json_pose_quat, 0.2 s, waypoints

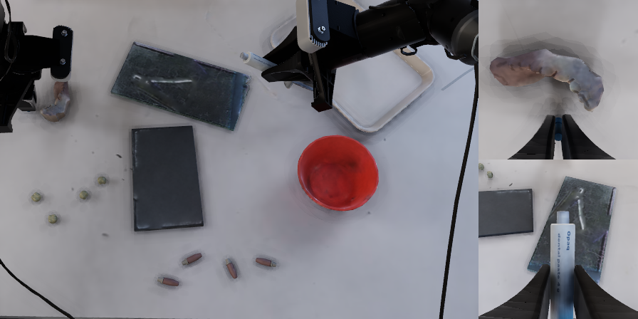R 407 -68 113, 2 77 -63, 100 0 4, 16. L 387 285 24, 0 0 -100, -100 -6 0, 5. Camera 4 8 704, 41 -5 -91, 2 -100 6
{"right": {"position": [0.407, -0.068, 0.113], "rotation": [0.291, -0.633, -0.645, -0.314], "gripper": 0.016}, "left": {"position": [0.387, 0.285, 0.024], "rotation": [0.001, -0.728, 0.685, -0.002], "gripper": 0.005}}

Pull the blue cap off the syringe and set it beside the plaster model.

{"right": {"gripper": 0.000}, "left": {"rotation": [0.002, -0.728, 0.686, -0.001], "gripper": 0.016}}
